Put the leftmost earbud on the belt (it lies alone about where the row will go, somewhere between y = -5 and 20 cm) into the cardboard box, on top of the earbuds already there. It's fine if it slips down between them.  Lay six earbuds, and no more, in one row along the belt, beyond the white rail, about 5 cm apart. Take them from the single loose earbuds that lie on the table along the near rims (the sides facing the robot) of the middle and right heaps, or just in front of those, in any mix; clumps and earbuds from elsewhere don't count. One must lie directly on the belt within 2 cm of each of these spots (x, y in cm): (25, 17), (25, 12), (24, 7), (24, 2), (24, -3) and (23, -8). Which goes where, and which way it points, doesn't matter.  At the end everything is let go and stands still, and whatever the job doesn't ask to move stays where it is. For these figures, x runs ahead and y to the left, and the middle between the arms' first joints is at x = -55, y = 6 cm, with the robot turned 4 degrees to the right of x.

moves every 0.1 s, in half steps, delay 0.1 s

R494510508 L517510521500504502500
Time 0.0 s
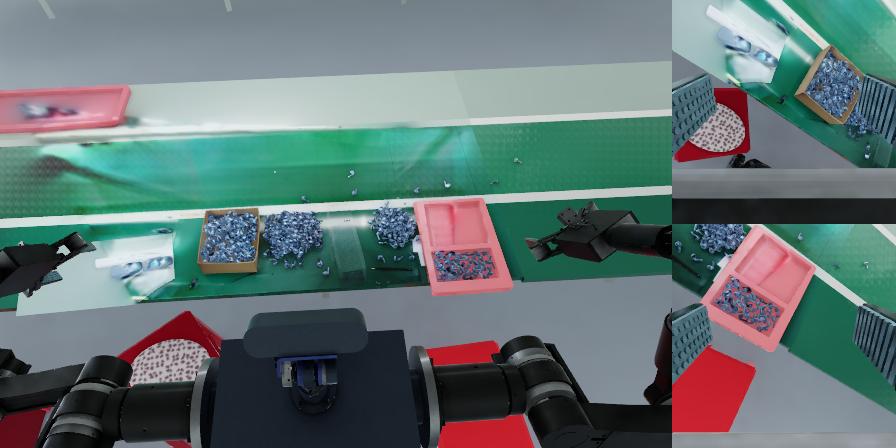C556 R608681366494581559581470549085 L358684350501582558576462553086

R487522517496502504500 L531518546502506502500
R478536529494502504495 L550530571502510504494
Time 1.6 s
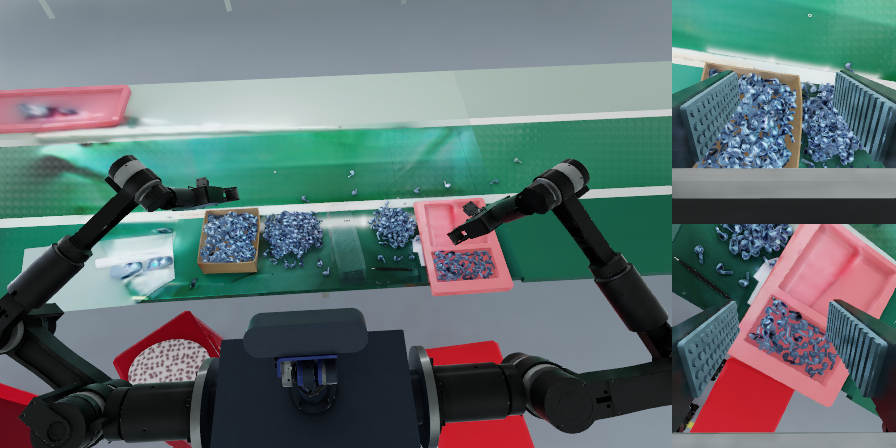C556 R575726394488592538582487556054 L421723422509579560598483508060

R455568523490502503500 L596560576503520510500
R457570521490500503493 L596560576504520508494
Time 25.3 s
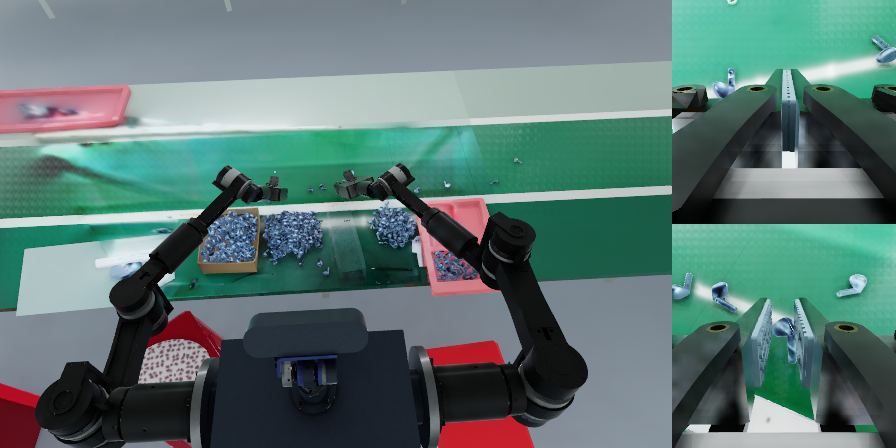C556 R498775476471570565591499542015 L445775467509578562599500485002

R479530515 L447490479484488501540
R479530515 L447490477484486501526
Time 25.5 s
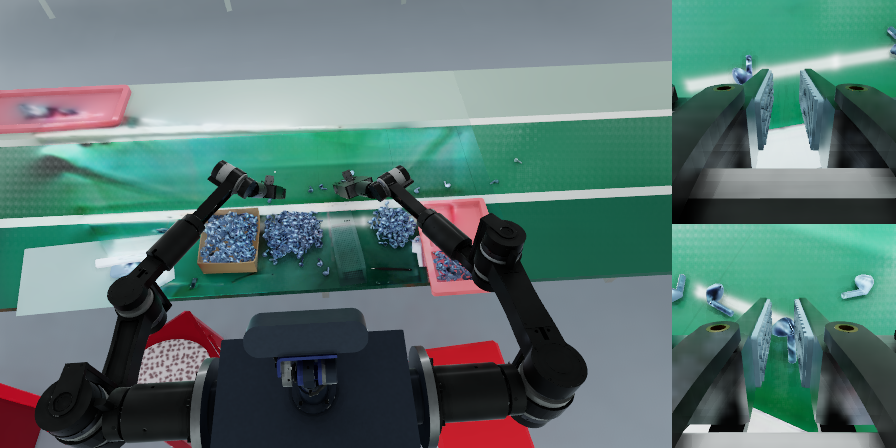C556 R496778479470570565591500542015 L439774465505583556600500490028

R484516505 L471494486490492501516
R494504500 L496498498
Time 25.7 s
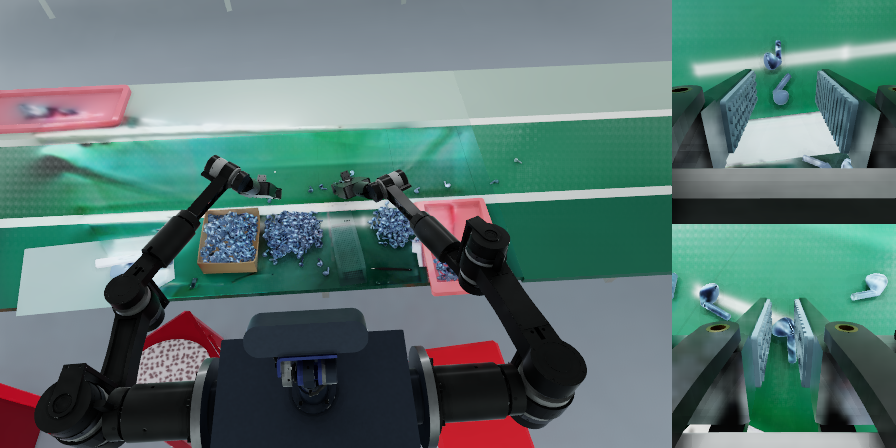C556 R495780480470570565591500542015 L435773463503585553600500494042

hold
hold
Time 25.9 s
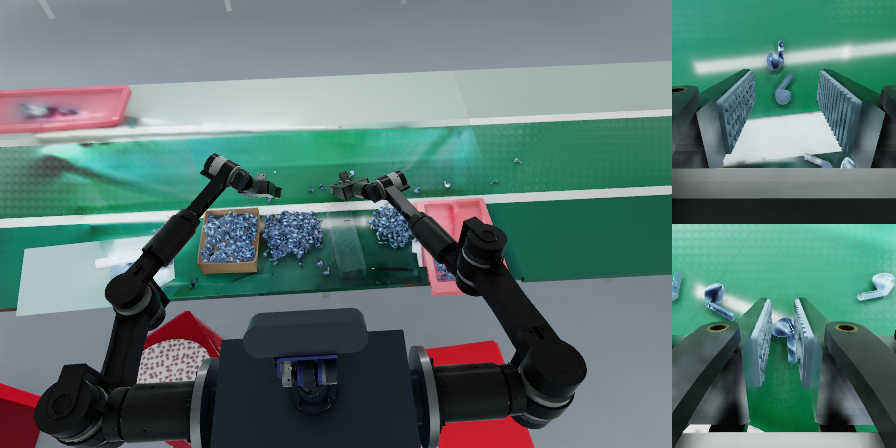C556 R494780480470570565591500542015 L435773463503585553600500494043

hold
hold
R502500500500500502516 L500520506498500500495
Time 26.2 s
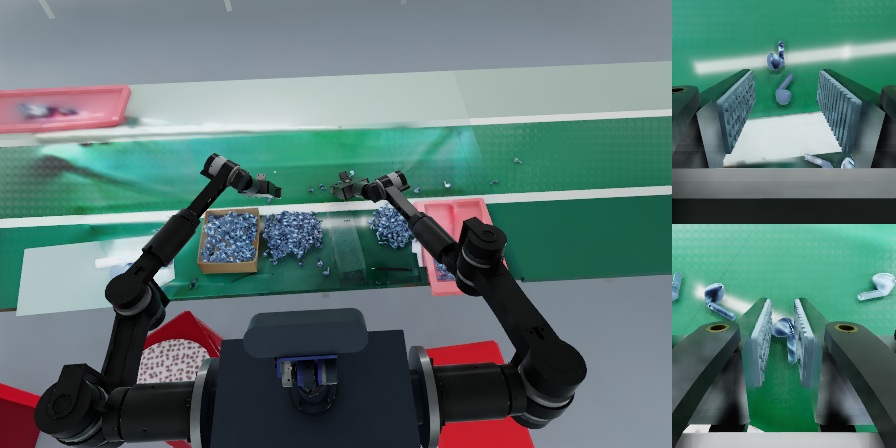C556 R494780480470570565591500542015 L435773463503585553600500494043

R502500500500500502516 L499540512496500500495
R511480489500500500513 L499542512498500500493
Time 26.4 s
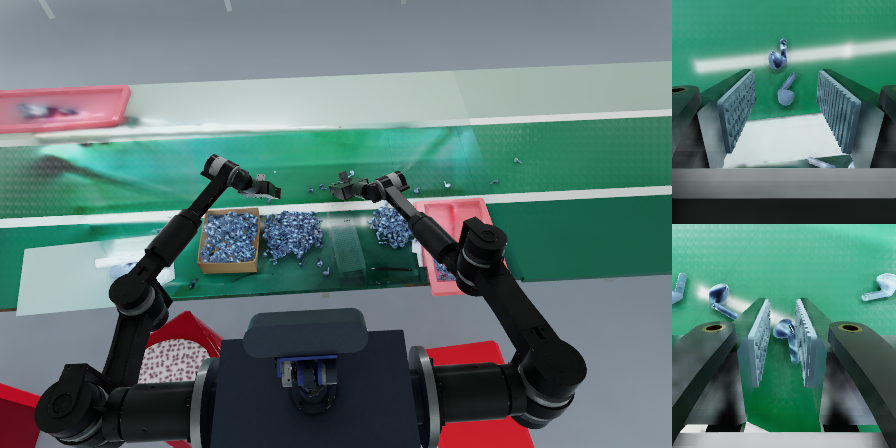C556 R493780479469570565590500543021 L434776464503586552600500494040

R518458475500500500505 L504536508500500500493
R537438454496500496506 L502520504500500500493
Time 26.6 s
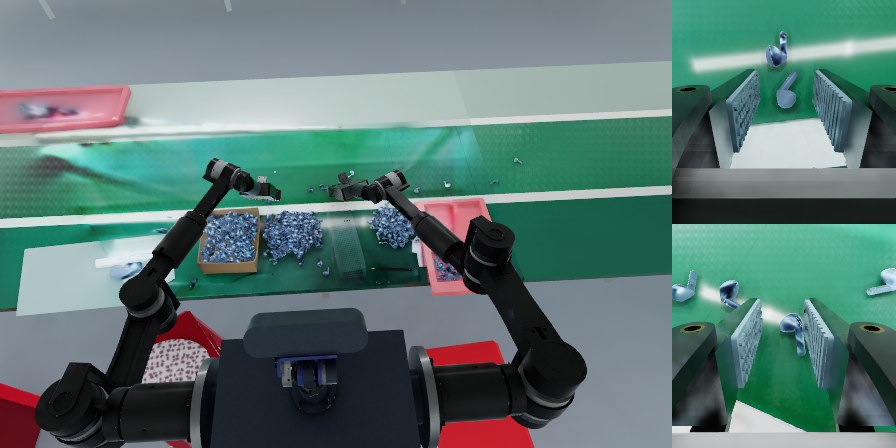C556 R494778477469570565591502542028 L434780466503586551600500494035

R544428431492500494506 L502506500500500500493
R543420422492498494509 L500500500500500500493
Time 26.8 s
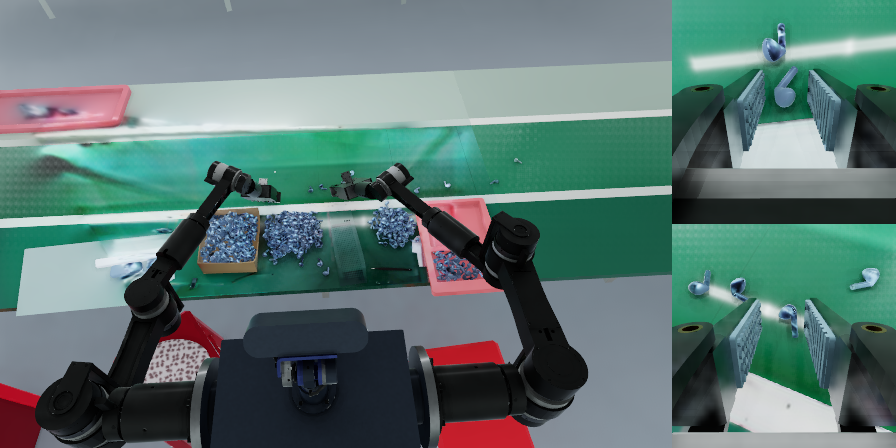C556 R497771470470572563591501542030 L434782466503586551600500494029

R545422421490500495507 L500500500500500500493
R536438434492500498507 L500500500500500500493
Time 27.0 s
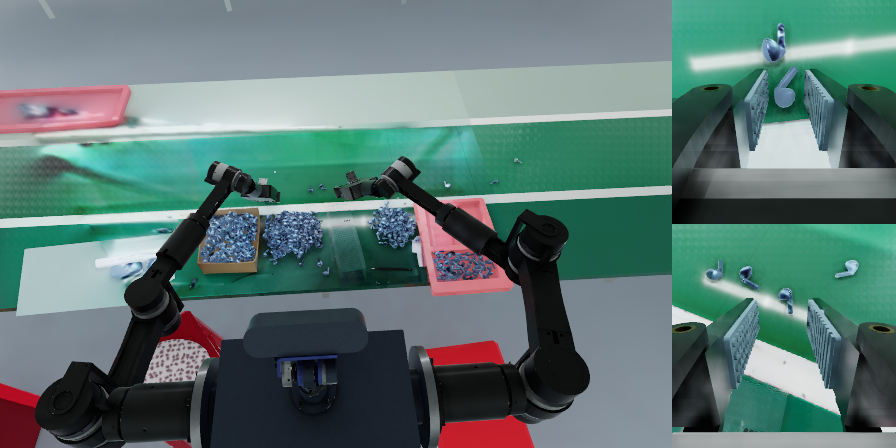C556 R503761460472575559591501542035 L435782466503586551600500494021

R527452450494500498505 L500500500500500500493
R514474473 L500500500500500500493
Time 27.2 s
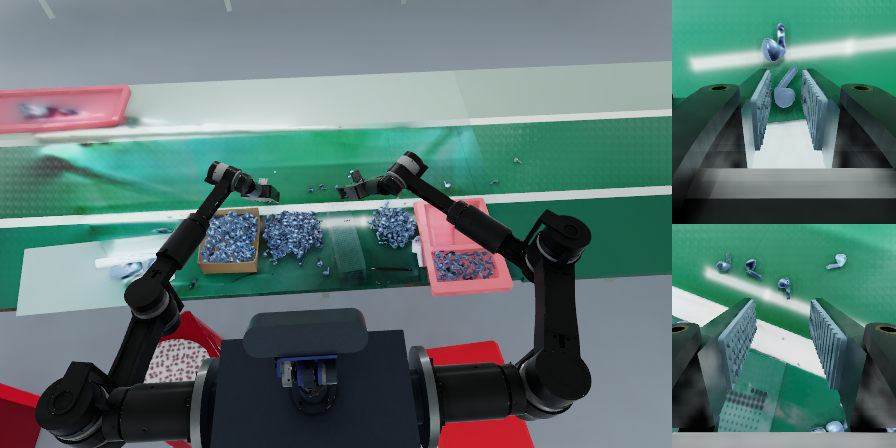C556 R505757455472576558590501543036 L435782466503586551600500494018

R504492494 L500500500500500500494
L500500500500500500495
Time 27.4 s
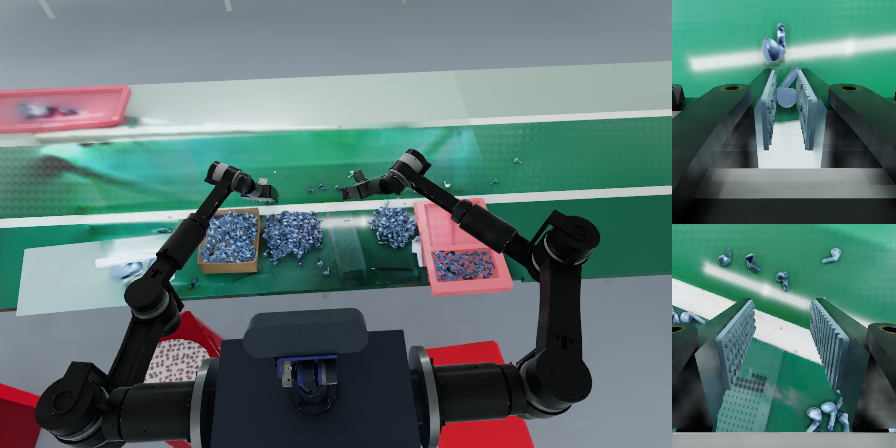C556 R506754453473577558591500542037 L435782466503586551600500494013

L500500500500500500495
L500500500500500500495
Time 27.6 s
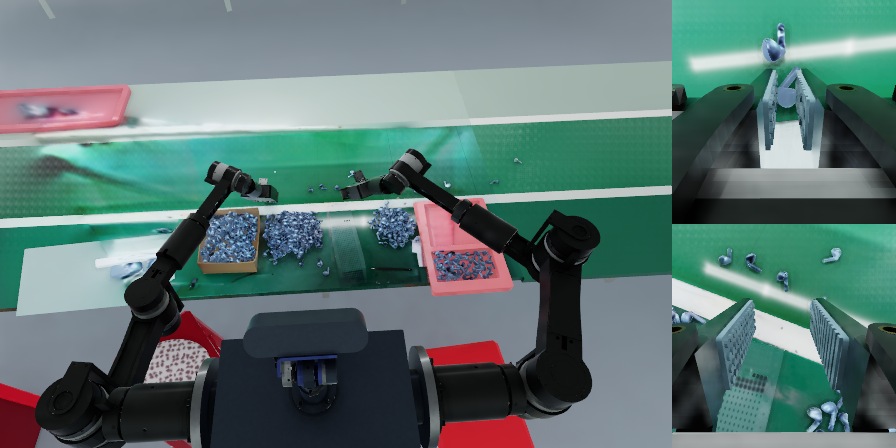C556 R506754453473577557591500542037 L435782466503586551600500494012

L500500500500500500507
hold
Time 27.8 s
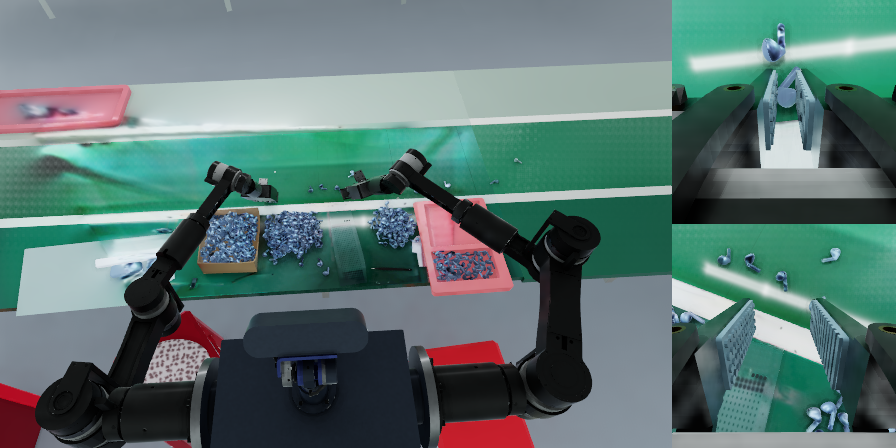C556 R506754453473577557591500542037 L435782466503586551600500494012

hold
hold
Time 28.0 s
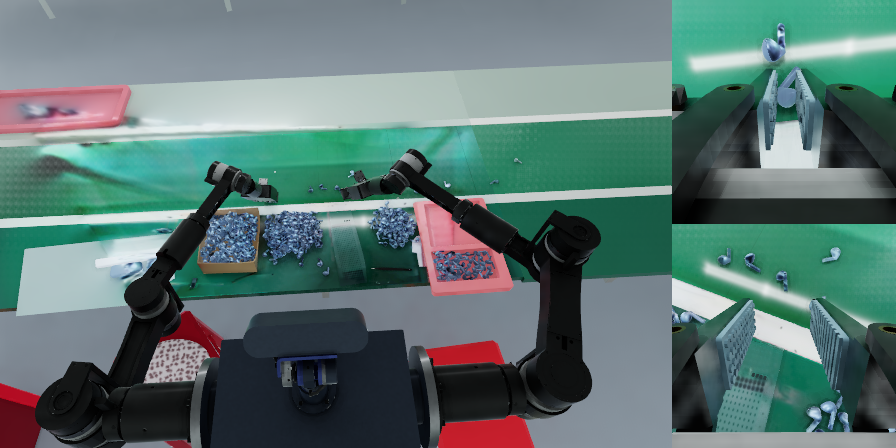C556 R507754453473577557591500542037 L435782466503586551600500494012

L500474496
L502450492
L533460516518508497500
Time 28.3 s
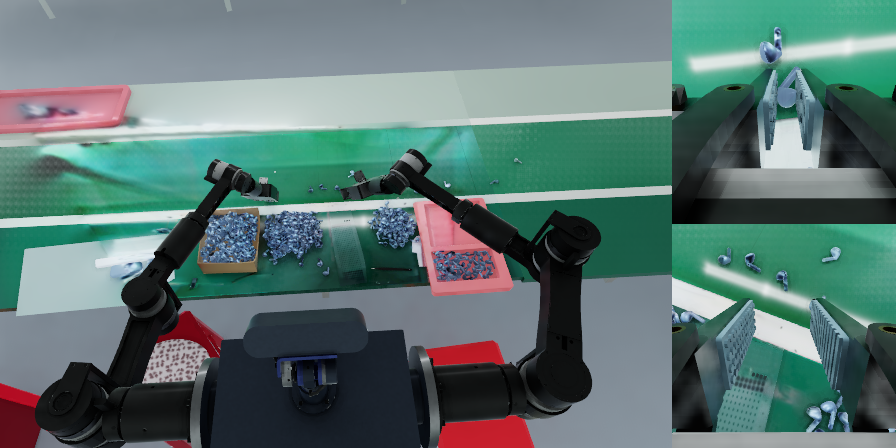C556 R506754453473577557591500542037 L435779465503586551600500493012

L568478536534514496500
L554508535526512500500
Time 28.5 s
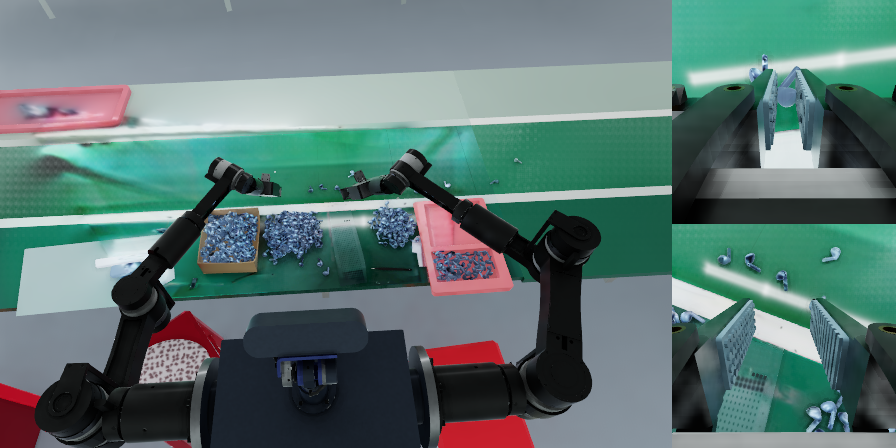C556 R507754453473577557591501542037 L440774468506581559600500490012

L528530536514506501500
L517534525
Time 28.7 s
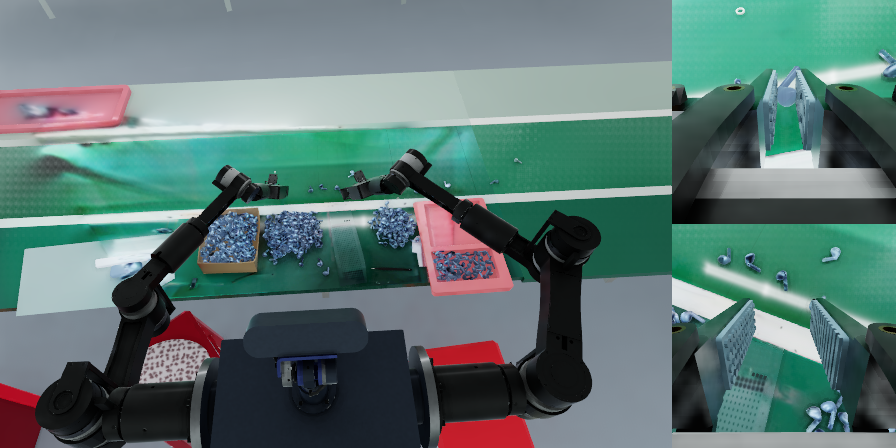C556 R507754453473577557591501542037 L445777473509575566599500487012

L507530518
L505516510
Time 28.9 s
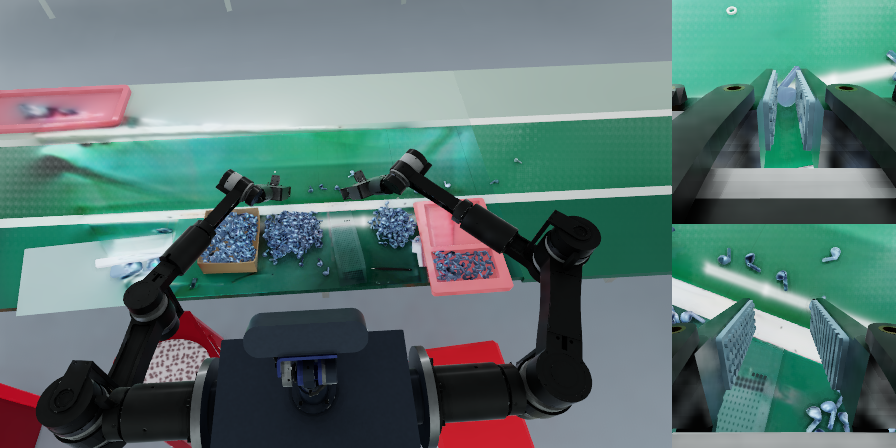C556 R507754453473577557591501542037 L446780475509575566599501486012

L506504502
hold
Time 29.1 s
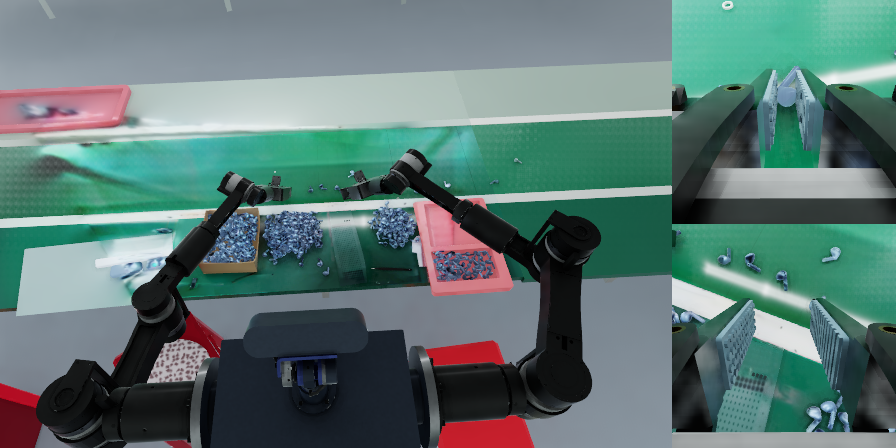C556 R507754453473577557591501542037 L446781475509575566599501486012

hold
hold
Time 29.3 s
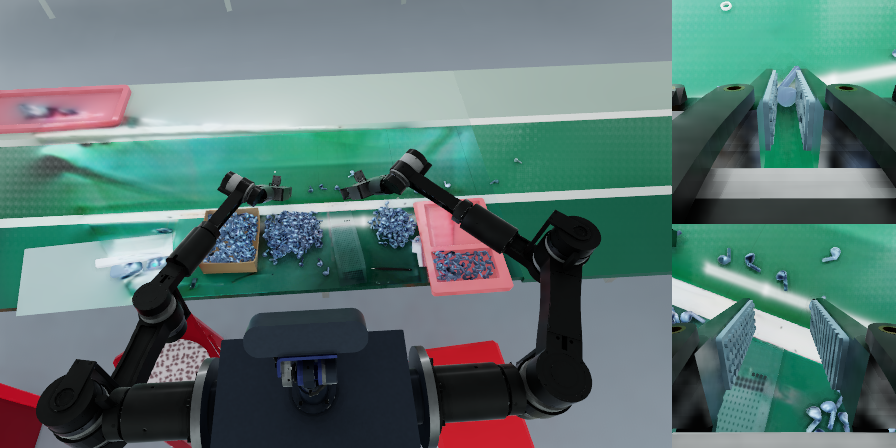C556 R507754453473577557591501542037 L447781475509575566599500486012

hold
L498500500500500500517
L498500500500500500517
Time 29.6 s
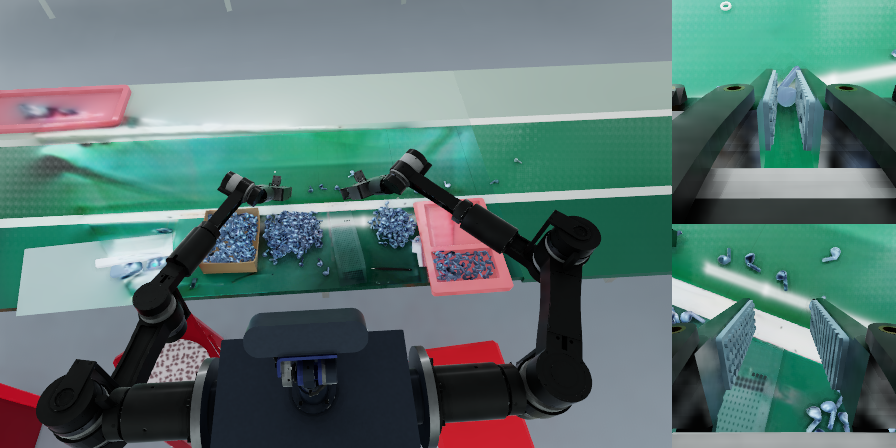C556 R507754453473577557591501542037 L447781475509575566599500486014

L495478486500500500513
L492456469
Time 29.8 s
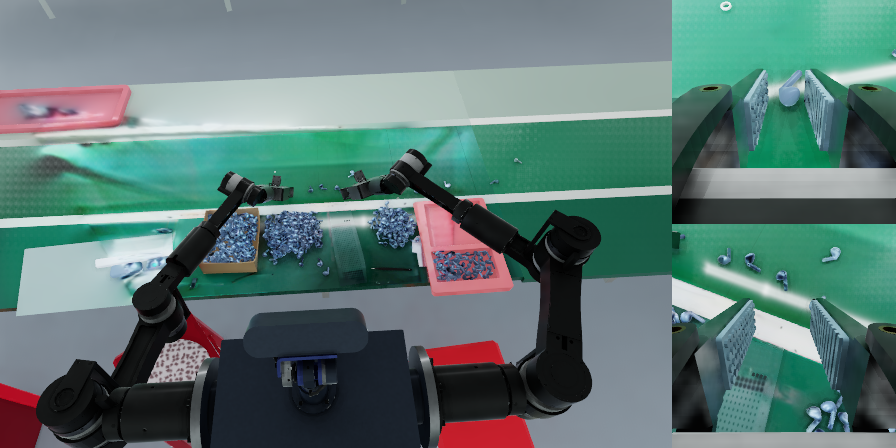C556 R507754453473577557591501542037 L447780474509575566599500486026

L505436444492498500500
L531426418484494499500
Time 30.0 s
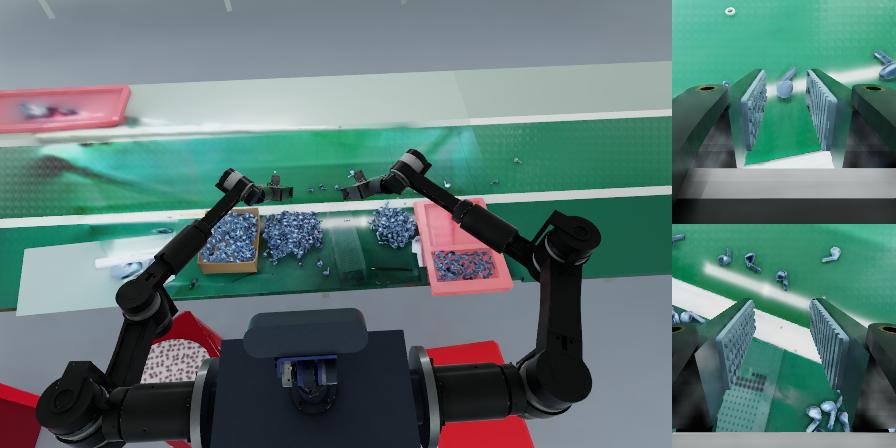C556 R507754453473577557591501542037 L447775470509576565599500487027

L550430401480494501500
L553438391476494501500
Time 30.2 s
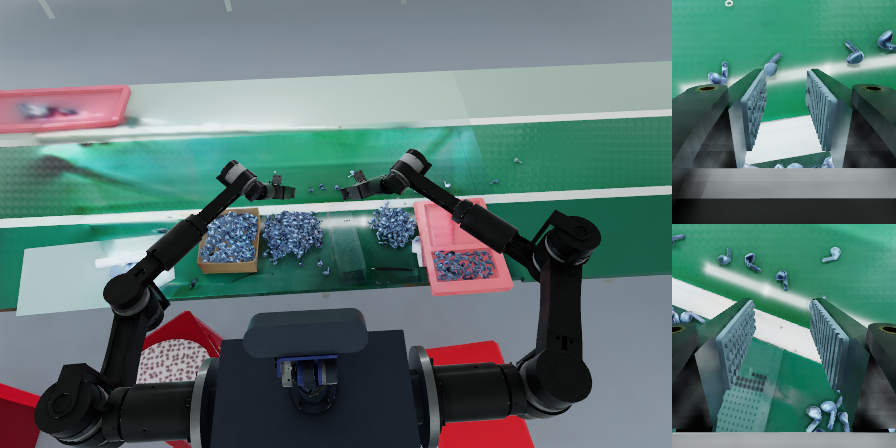C556 R507754453473577557591501542037 L452765457507581558600499490027

L557464385476492501500
L561486380476490501500
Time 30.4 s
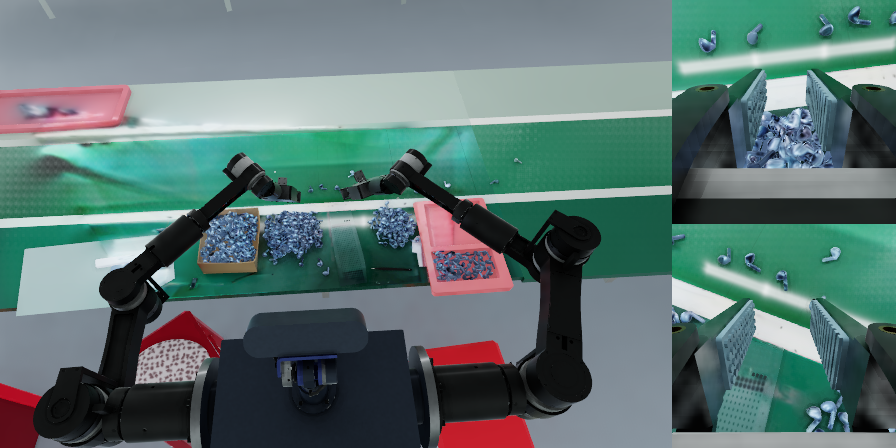C556 R507754453473577557591501542037 L456761448506585552600498493027

L564496376474490500505
L566498376474492502505
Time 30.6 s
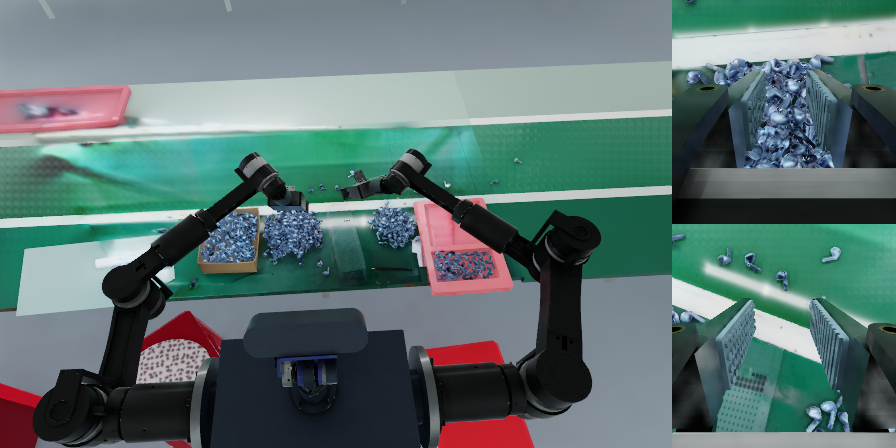C556 R507754453473577557591501542037 L463761435504590544600497498027

L566500376476490503506
L564500376476490503500
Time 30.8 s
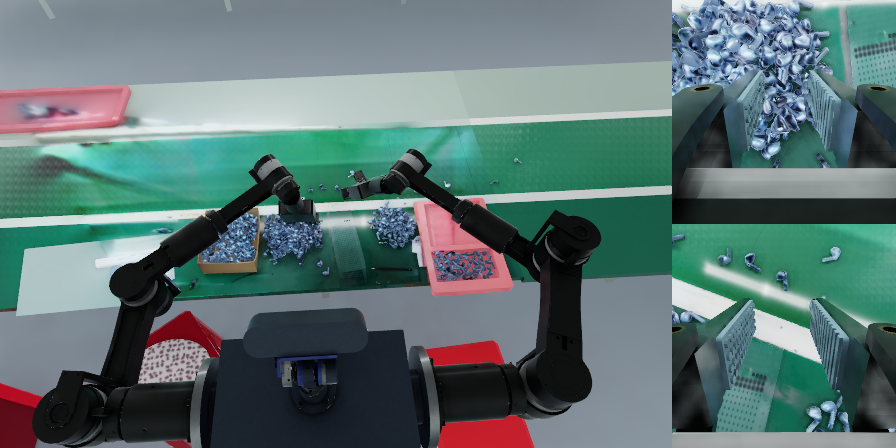C556 R507754453473577557591501542037 L471761421501594535600498501030

L550526403480494503500
L536552430486494501500
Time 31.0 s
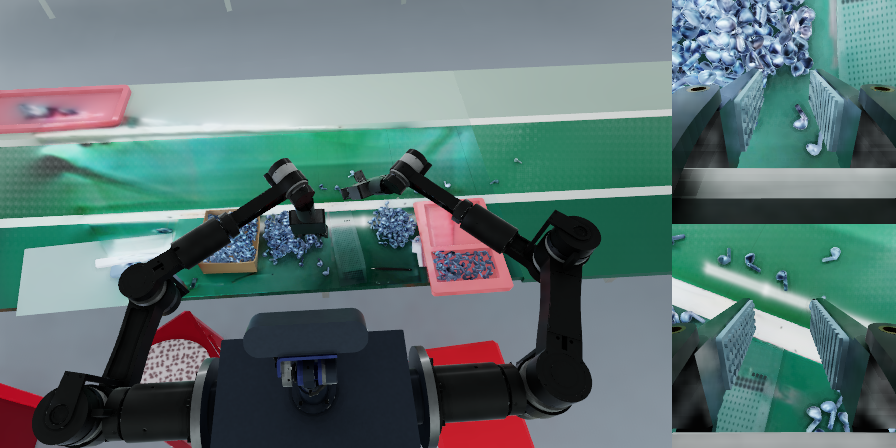C556 R507754453473577557591501542037 L479762406499597525600499505032

L518558463494498502500
L503558490
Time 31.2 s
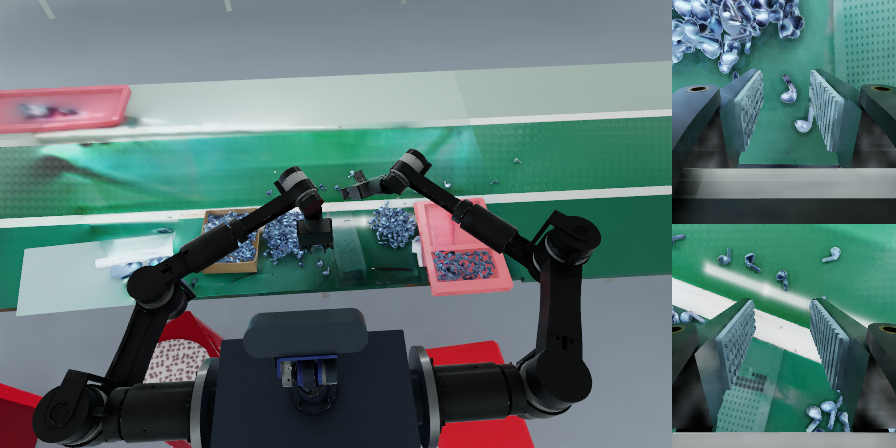C556 R507754453473577557591501542037 L480767402499597523600500507032

L500532498
L498506500
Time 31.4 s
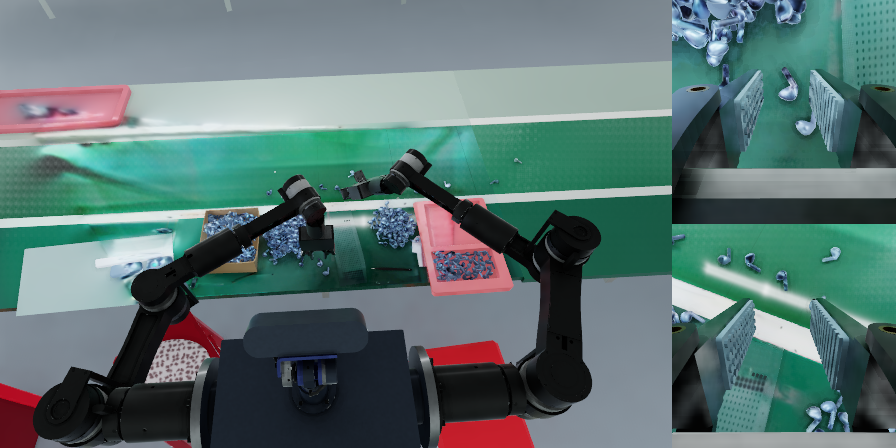C556 R507754453473577557591501542037 L480773401498598522600500507032

hold
hold
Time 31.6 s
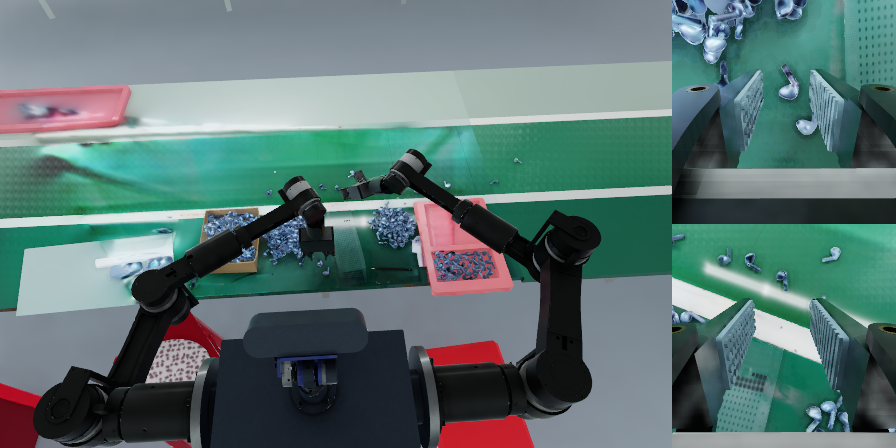C556 R507754453473577557591501542037 L480773401498598522600500507032

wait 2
L504522498
L506544496
L504544494
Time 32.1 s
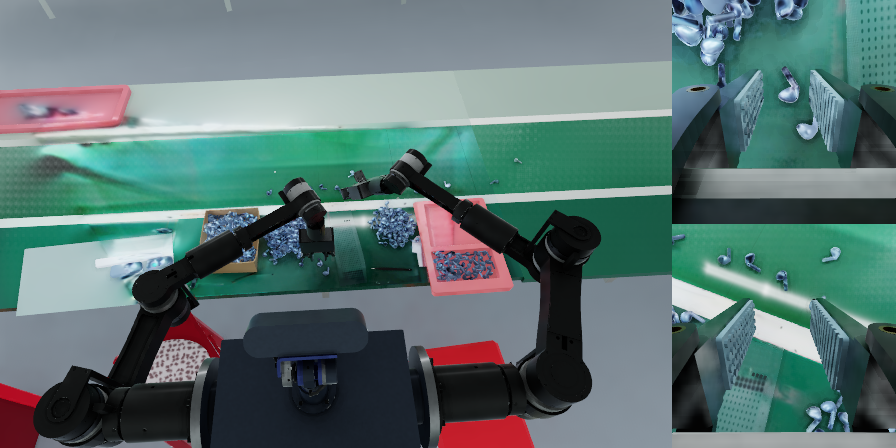C556 R507754453473577557591501542037 L480776402498597523600500507032

L502536496
L502520498500500500495
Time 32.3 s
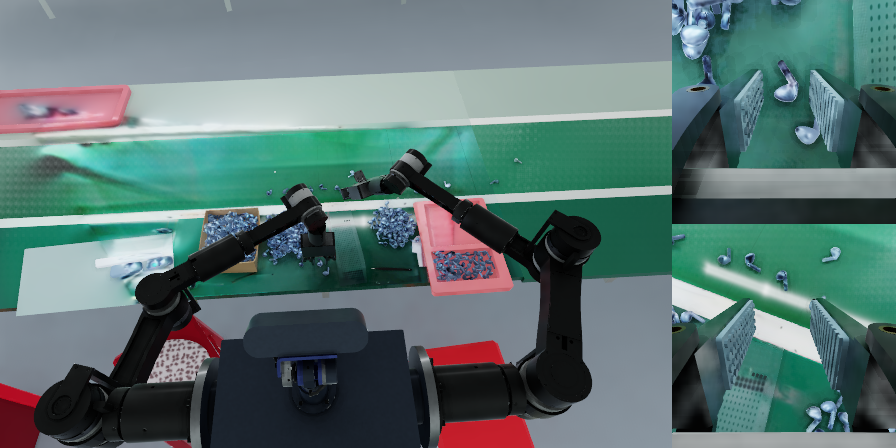C556 R507754453473577557591501542037 L481781401498597522600500507032

L500506498500500500495
L500502500500498500495
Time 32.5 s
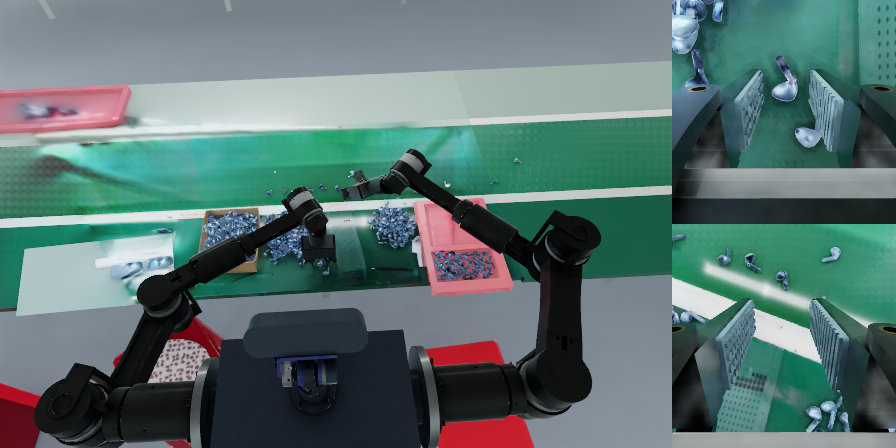C556 R507754453473577557591501542037 L481782401498597522600500507029

L500500500500498500493
L500500500500500500495
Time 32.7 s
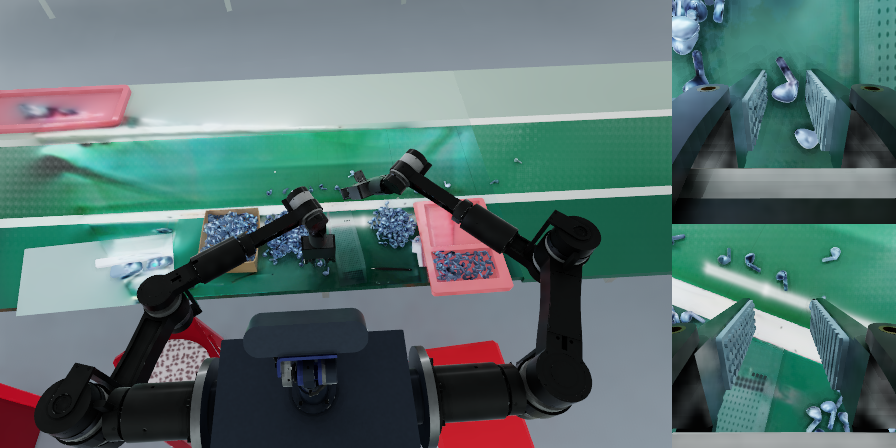C556 R507754453473577557591501542037 L481782401498597522600500507024

L500500500498500500493
L500500500498500500493
